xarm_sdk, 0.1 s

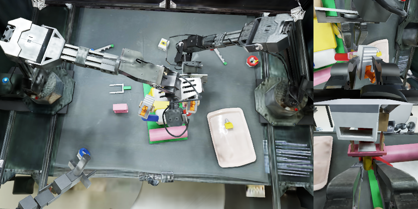R -51 -89 94, -98 -7 -17, -7 100 0, 11. L -50 -82 185, 3 -50 -87, 6 -86 50, 24. Camera -292 25 909, 28 0 -96, 5 -100 1
right.set_servo_cartesian([-51.3, -88.6, 93.6, 179.4, -80.3, -175.1])
right.set_gripper_position(134)
left.set_servo_cartesian([-49.8, -81.5, 185.1, 150.1, 0.1, 4.0])
left.set_gripper_position(289)

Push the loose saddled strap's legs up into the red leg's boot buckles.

right.set_servo_cartesian([-52.0, -90.5, 92.5, 181.8, -80.3, -177.6])
right.set_gripper_position(0)
left.set_servo_cartesian([-46.6, -81.5, 174.5, 151.6, 0.1, 4.4])
left.set_gripper_position(271)
